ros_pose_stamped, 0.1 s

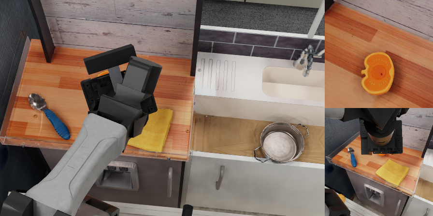R 254 -14 174, 63 32 -71, 45 -89 0, 74. Camera -203 -152 1128, 44 5 -90, 11 -99 0
pose: {position: {x: 0.2544, y: -0.0139, z: 0.1736}, orientation: {x: -0.899, y: -0.215, z: -0.372, w: 0.087}}
gripper: {position: 0.0740}

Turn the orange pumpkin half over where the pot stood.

pose: {position: {x: 0.2839, y: -0.0031, z: 0.1755}, orientation: {x: -0.847, y: -0.219, z: -0.471, w: 0.111}}
